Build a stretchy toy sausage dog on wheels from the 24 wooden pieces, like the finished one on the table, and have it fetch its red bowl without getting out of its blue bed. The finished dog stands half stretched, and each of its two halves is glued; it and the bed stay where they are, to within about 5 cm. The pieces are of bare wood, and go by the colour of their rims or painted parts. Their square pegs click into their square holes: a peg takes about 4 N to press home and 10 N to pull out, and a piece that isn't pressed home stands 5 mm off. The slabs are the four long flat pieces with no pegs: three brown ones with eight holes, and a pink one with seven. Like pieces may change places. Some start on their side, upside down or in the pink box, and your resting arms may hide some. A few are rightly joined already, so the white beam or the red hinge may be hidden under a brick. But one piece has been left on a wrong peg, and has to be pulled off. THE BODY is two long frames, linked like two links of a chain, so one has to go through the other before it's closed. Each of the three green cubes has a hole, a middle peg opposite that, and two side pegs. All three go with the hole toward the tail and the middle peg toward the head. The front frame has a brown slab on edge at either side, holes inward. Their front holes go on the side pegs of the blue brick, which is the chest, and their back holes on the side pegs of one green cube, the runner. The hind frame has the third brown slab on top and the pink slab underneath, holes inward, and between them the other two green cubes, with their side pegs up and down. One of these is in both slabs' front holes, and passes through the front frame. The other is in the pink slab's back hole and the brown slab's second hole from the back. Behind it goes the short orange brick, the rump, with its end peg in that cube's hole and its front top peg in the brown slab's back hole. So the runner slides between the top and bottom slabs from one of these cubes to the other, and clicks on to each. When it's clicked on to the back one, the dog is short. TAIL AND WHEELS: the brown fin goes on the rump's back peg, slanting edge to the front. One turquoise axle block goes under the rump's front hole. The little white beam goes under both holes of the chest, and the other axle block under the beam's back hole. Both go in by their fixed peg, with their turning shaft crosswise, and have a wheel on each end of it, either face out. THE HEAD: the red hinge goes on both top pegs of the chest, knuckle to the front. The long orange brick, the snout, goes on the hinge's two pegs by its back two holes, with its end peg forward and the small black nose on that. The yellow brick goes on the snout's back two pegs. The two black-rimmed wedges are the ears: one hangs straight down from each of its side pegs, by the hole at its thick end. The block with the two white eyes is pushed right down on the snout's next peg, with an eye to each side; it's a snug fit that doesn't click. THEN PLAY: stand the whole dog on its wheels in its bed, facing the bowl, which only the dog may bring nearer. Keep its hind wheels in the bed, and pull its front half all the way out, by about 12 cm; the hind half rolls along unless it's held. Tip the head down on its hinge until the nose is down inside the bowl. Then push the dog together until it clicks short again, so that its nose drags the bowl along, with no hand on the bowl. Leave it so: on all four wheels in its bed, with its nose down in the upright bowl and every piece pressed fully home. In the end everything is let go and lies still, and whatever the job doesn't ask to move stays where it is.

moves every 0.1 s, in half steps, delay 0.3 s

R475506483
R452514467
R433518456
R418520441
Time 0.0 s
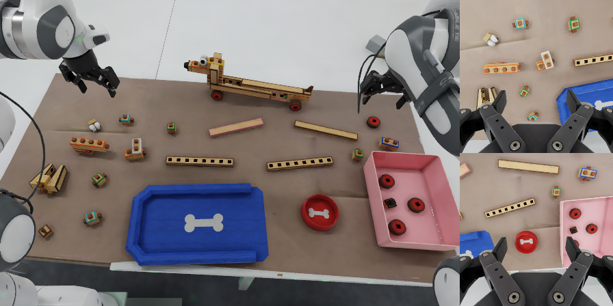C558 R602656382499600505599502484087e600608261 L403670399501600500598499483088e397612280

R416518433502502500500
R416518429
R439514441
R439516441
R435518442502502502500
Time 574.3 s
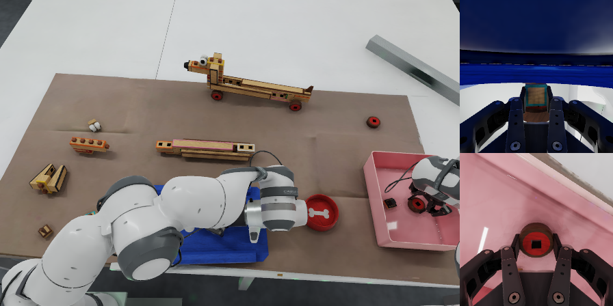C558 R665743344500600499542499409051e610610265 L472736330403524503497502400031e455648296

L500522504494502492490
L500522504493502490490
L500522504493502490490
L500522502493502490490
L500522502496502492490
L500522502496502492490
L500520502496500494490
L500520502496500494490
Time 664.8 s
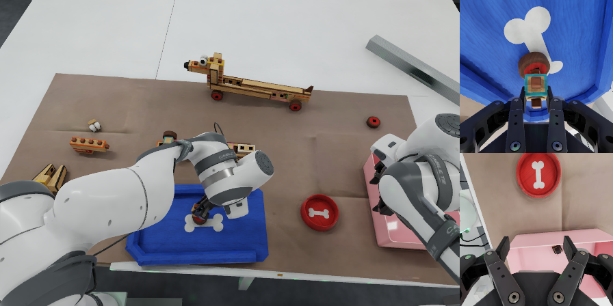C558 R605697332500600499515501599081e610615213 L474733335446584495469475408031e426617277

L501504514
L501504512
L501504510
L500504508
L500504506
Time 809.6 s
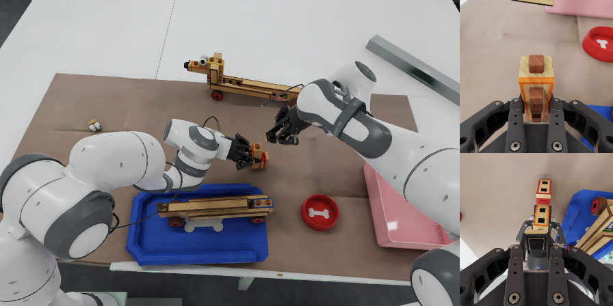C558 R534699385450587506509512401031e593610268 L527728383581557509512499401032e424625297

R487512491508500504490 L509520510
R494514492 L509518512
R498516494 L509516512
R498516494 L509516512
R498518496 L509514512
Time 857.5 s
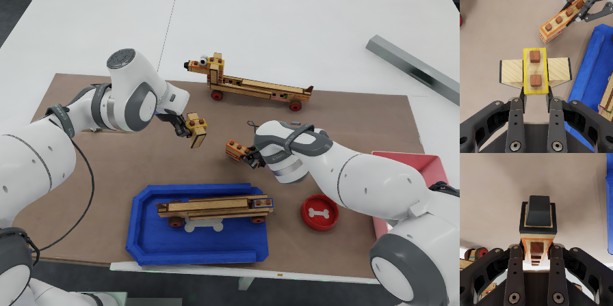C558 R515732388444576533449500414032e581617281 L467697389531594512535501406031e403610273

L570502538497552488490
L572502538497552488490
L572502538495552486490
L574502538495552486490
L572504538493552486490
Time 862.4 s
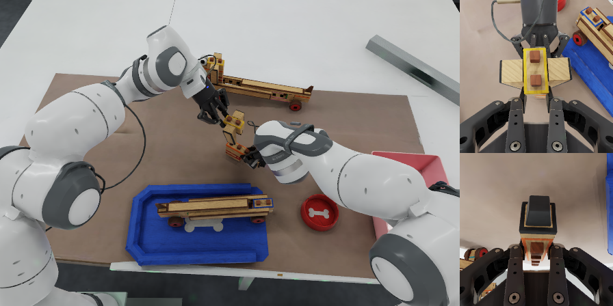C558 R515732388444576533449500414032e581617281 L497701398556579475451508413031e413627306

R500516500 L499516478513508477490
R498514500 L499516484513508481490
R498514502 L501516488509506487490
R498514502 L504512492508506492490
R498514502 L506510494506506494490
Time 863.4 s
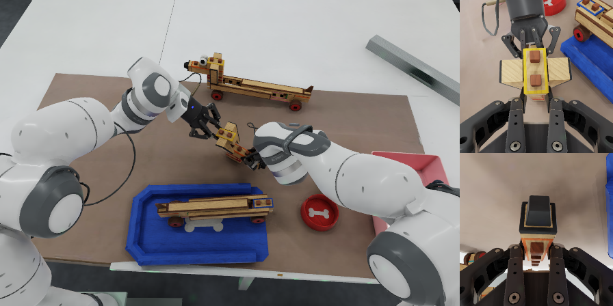C558 R516734388445577532449500414032e581617282 L493711394569570480453522415031e409622301

R496506504 L508494502506508496490
R496504504 L508494502506506496490
R496502504 L506496502504506496490
R496502504 L504496504
R496502504 L502498504
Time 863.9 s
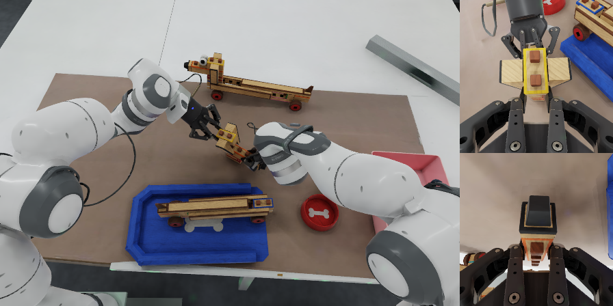C558 R516735388445577533449500414032e581618282 L493711393569570481452523415031e409622301

R496502502 L502500504
L504500504
L504500504
L504500504
L502500504
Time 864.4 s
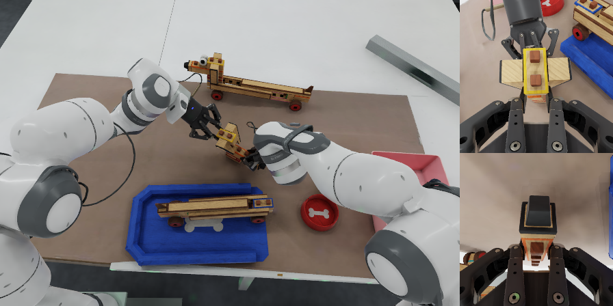C558 R515735388444576533449500414032e580618282 L494711393569569480451526417031e408622301

L502502504
hold
hold
hold
hold
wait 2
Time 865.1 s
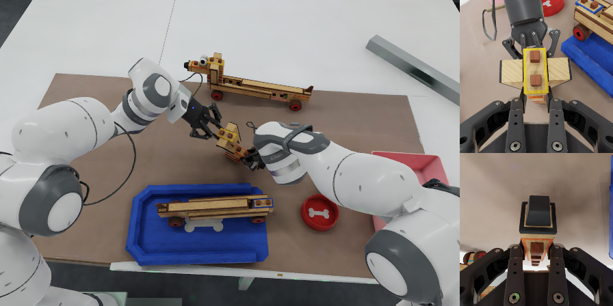C558 R515735388444576533449500414032e580618283 L494711394570569480451526417031e408623302

hold
L498508496500496500490
L496514496
L496516496500494500490
L494522496
L494524496
L494524496
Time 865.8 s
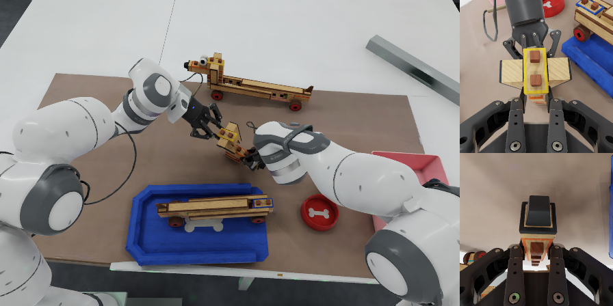C558 R515735388444576533449500414032e580618283 L494711394570568480451525417031e408623302

L494524498
L494522498
L496522498
L496518496
L496516496
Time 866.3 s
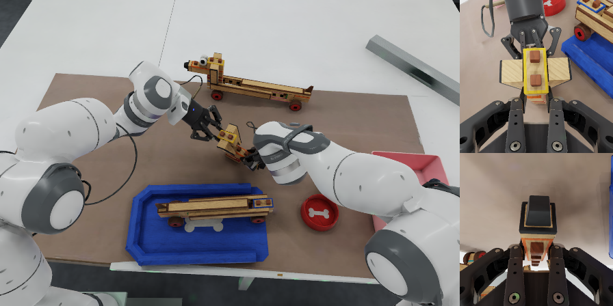C558 R515735388444576533449500414032e580618283 L494714394570568480452524416031e408624303

L496512496
L496510496
L496510496
L496510496
L496508496
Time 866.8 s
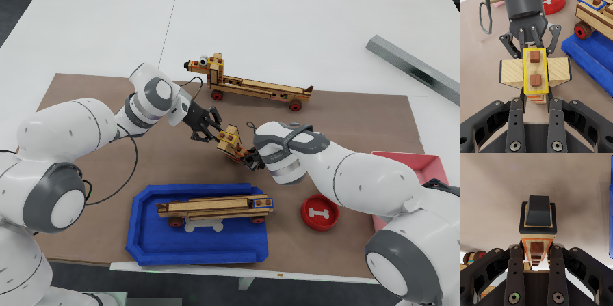C558 R515735388444576533449500414032e580618283 L494715394570568480452524416031e408624303

L498504494
L496504494
L496504494
L496504494
L496504496
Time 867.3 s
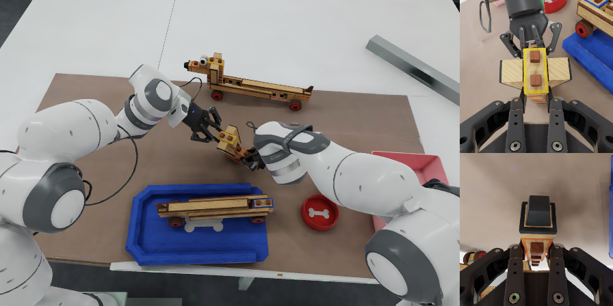C558 R515735388444576533449500414032e580618283 L494716394571568481453526416031e408624303

L496504496
L496504496
L496504498
L498504498
L498502500
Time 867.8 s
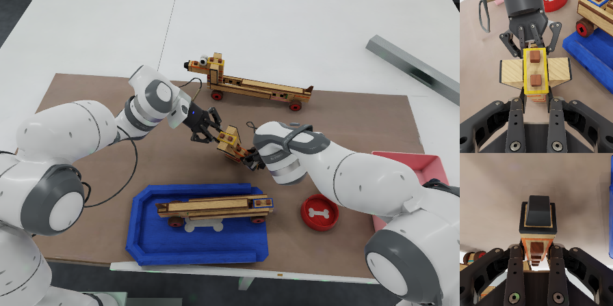C558 R515735388444576533449500414032e580618283 L494716394571569482453526416031e409623303

L500502504
L502502506
L502502508
L505500512496500502490
L507500514
L507500518490500507490
L509498520484500509490
L511498523481502511490
L513498525477502513490
L514500527479502513490
L514500527481502513490
L513502525486502509490
L509504522490500509490
L509504520492500506490
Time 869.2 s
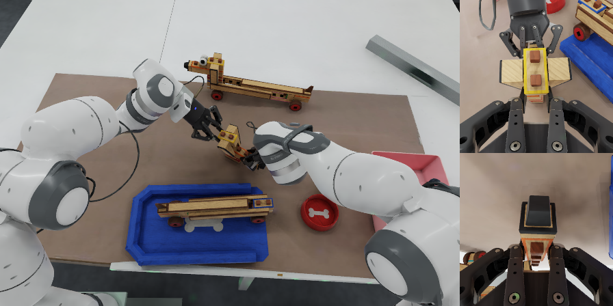C558 R515735388444576533449500414032e580618283 L495715394567570476452517414031e409626305

L509506518494500506490
L507506518496500506490
L507506518496500506490
L507506518496500504490
L507506516
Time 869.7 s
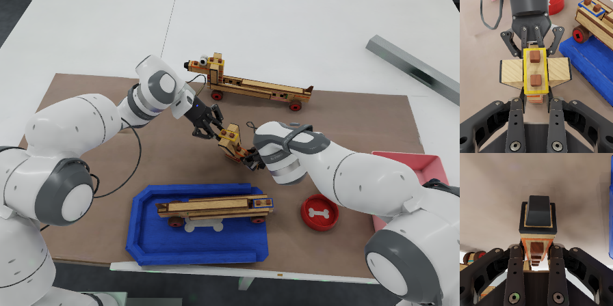C558 R515735388444576533449500414032e580618283 L495715395567570473452513413031e410627307

L507506516
L507506516
L507506514
L507506514
L507506514
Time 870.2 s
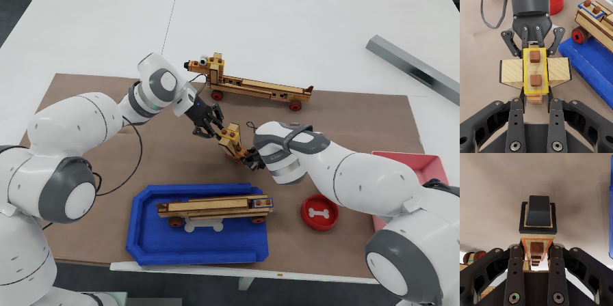C558 R515735388444576533449500414032e580618283 L495715395565570471451510413031e410628309

L505504512504500502490
L505502512508500500490
L505500510510500497490
L502500508512500497490
L502498508512500497490
L502498508512500497490
L502498508512500497490
L502498508512500497490
L502498508512500497490
L502498508512498497490
L502498508510498497490
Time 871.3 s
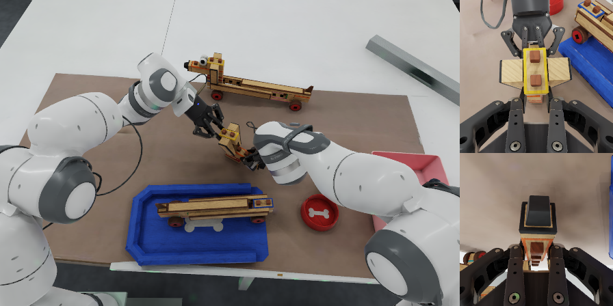C558 R515735388444576533449500414032e580618283 L495715396565570471451510413031e410628309

L502498508510498497490
L502498506510498497490
L502498506510498497490
L502498506510498497490
L502498506510498497490
L500496502514498495490
L498496498518498493490
L496498496522498491490
L496498494525498489490
L496498496523498489490
L498498498519496489490
L500496500514496491490
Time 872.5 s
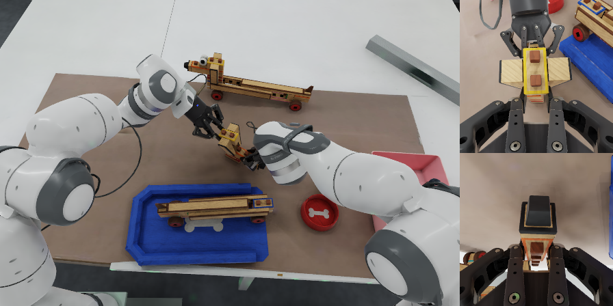C558 R515735388444576533449500414032e580618283 L495715395566570474451515414031e410627307

L500496502512496493490
L502496504510498493490
L502496504508498494490
L502496504508498494490
L502496504508498494490
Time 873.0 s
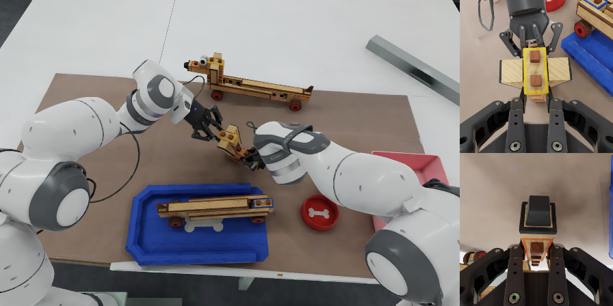C558 R515735388444576533449500414032e580618283 L495715395568570478451521415031e410625305

L502496504508498494490
L502496504508498494490
L502496504508498494490
L502496504508498494490
L502496504508498494490
L502496504508498494490
L504492504504492496490
L506490506500486498490
L508488506498484500490
L508488508498482500490
L509488512498494500490
L507488514498504500490
L505488516498514500490
L505486520496522502490
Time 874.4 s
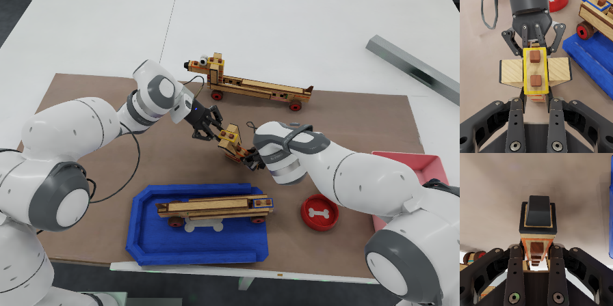C558 R515735388444576533449500414032e580618283 L495715395568570479454519413031e410625305

L505488522496518502490
L505488524494510502490
L507490522494496502490
L509490518496484502490
L507490516498486502490
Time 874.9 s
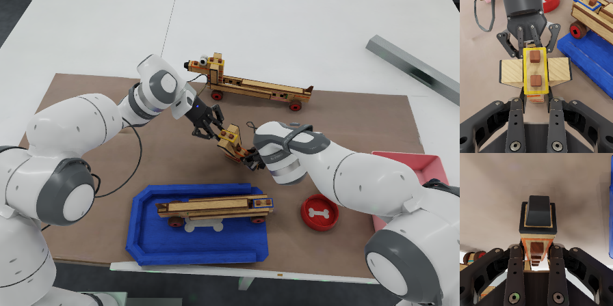C558 R515735388444576533449500414032e580618283 L495715395565571473447517417031e410628308

L507492514500488500490
L507492514504492500490
L507492514504492498490
L507492512504492498490
L507492512504494498490
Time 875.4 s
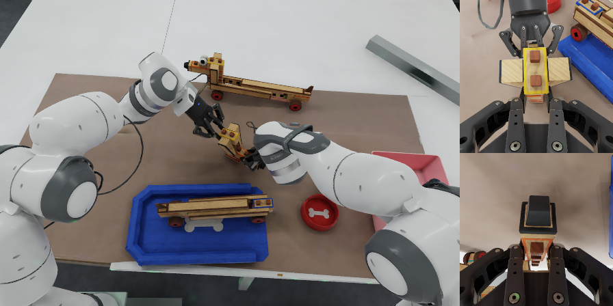C558 R515735388444576533449500414032e580618283 L495715396565571471449512415031e411629309

L505492512504494498490
L505492510504494498490
L505492510504494498490
L506488504
L506484502
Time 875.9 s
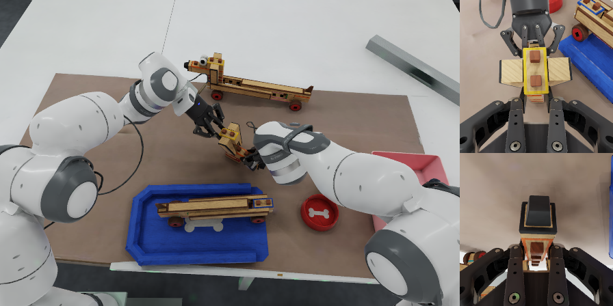C558 R515735388444576533449500414032e580618283 L495715396565571471449512415031e411629309

L506482502
L504484502
L504484500
L502486500
L500490498
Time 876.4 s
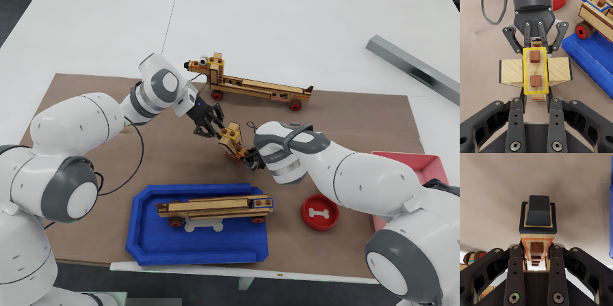C558 R515735388444576533449500414032e581618283 L496716397565571473451513414031e411629309

L500496498
hold
L498506494
L498506494
L498506494
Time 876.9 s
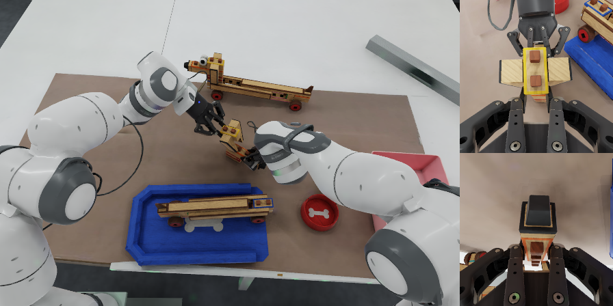C558 R515735389444576533449500414032e581618283 L496713398566571475452514413031e411628308

L498504496
L498502498
hold
hold
L498504500496502502490
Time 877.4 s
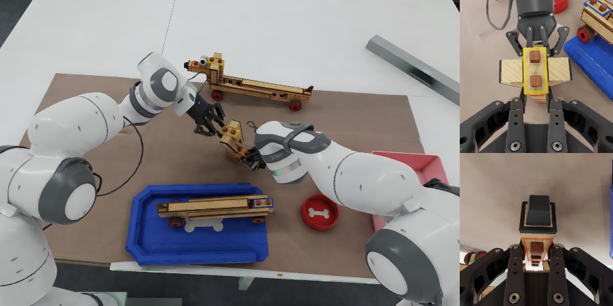C558 R515735389444576533449500414032e581618283 L496714397566570475452514413031e411628308

L498506500492502504490
L500508504490502507490
L499510510488502509490
L499512516489502511490
L501514520489502511490
L501518522488502509490
L503520520490502509490
L501520520492502508490
